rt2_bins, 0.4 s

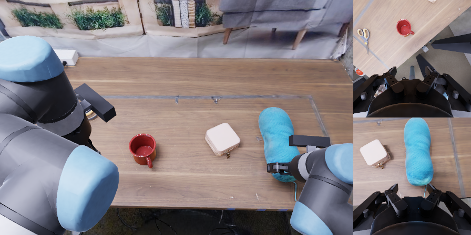R 381 -287 116, 34 -3 -94, -8 -100 0, 85. L 327 249 303, -2 1 -100, -66 -75 0, 85. Camera 91 47 795, 58 0 -81, 1 -100 0

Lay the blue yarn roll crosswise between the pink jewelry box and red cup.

0 122 122 125 128 130 129 0 128 128 128 128 128 128 0
